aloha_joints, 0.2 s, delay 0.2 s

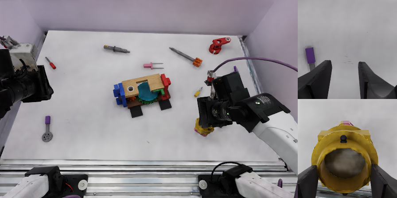R joints 20 65 51 -54 3 12, 208 -231 124, 37 7 -93, 14 -99 -2, 50. L joints 3 60 60 -46 -2 -1, 277 325 216, 70 6 -71, 9 -100 0, 28. Camera -2 3 704, 46 -3 -89, 0 -100 3
[0.050, 1.043, 1.054, -0.805, -0.026, -0.016, 0.32, 0.353, 1.129, 0.895, -0.950, 0.059, 0.205, 0.57]

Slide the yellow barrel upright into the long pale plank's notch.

[0.050, 1.043, 1.054, -0.805, -0.026, -0.016, 0.32, 0.601, 1.335, 1.045, -0.891, 0.193, 0.413, 0.10]
